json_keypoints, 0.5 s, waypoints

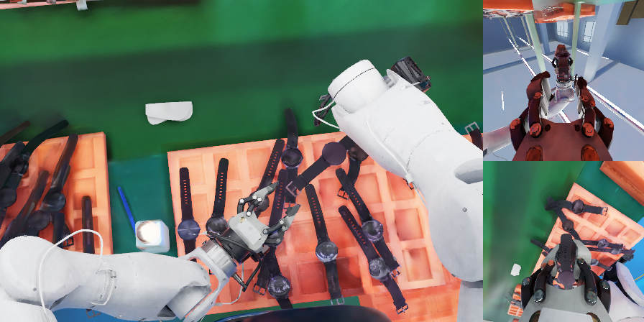R 503 -233 182, 12 -23 -97, -88 -48 1, 18. L 386 -63 185, 60 -80 -2, 80 60 0, 45. Camera 191 37 1280, 24 -2 -97, -10 -99 0
{"right": {"points": [488.7, -205.5, 298.1, 519.4, -224.1, 182.0, 486.0, -242.4, 182.4]}, "left": {"points": [314.0, 33.2, 187.8, 412.3, -43.0, 185.5, 360.1, -82.3, 185.4]}}

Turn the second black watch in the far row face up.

{"right": {"points": [502.6, -195.1, 265.9, 532.5, -211.7, 150.4, 518.1, -225.6, 150.4]}, "left": {"points": [299.9, 52.0, 186.9, 398.8, -23.4, 184.5, 346.5, -63.3, 185.1]}}
